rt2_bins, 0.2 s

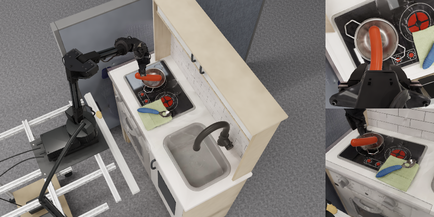R 295 122 169, 8 -3 -100, -33 -94 0, 40. Camera -11 -675 1336, 22 45 -87, 90 -44 0

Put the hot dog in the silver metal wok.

0 119 130 143 128 127 129 71
